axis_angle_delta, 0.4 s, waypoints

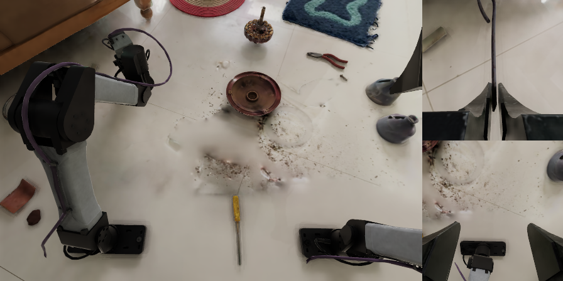R 276 -353 306, 47 1 -88, 1 -100 -1, 87. L 573 345 56, 79 58 -20, 60 -80 0, 8. Camera 42 23 580, 40 2 -91, 2 -100 -1

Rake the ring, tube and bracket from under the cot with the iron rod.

right position: 0.0 0.0 0.0
left position: -0.9 1.0 -3.9; rotation: 0.35 0.61 0.71 2.6; gripper: 0.0
